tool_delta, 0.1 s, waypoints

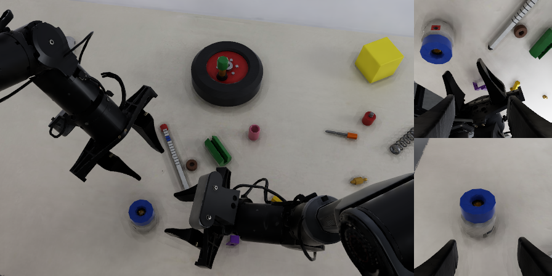R -48 674 227, -84 50 20, 21 -3 98, 56. L -99 575 282, 49 84 -21, 60 -14 79, 48. Camera 722, 0 87 49, 100 0 0

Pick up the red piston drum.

R492592430459495511496 L500500500500500500499
